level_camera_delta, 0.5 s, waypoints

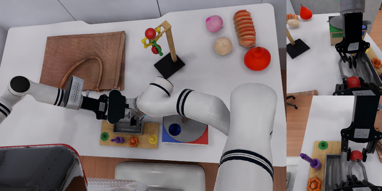R -225 790 146, -45 89 1, 2 0 100, 7. L -284 779 165, 68 73 -9, -13 0 -99, 33. Camera 831, -21 94 26, 98 22 0

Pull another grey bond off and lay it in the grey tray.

R520505501500500497493 L493504501500499502467
